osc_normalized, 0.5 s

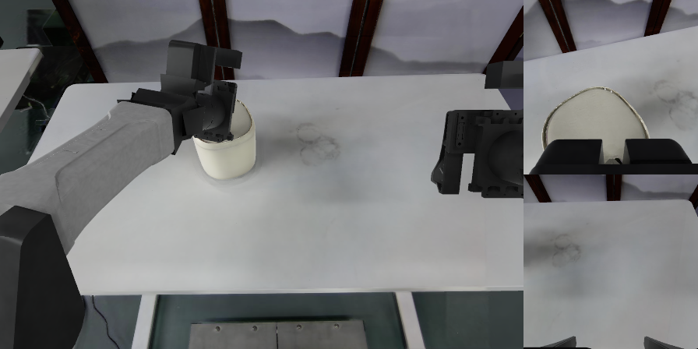R 335 -251 227, 73 1 -68, 0 -100 -1, 74. L 511 111 144, 74 -19 -64, -26 -97 -1, 0. Camera 59 19 621, 59 3 -81, 1 -100 -3

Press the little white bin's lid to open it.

[0.000, 0.000, 0.000, 0.000, 0.000, 0.000, -1.00, -0.029, -0.009, 0.333, 0.015, 0.055, -0.009, 1.00]
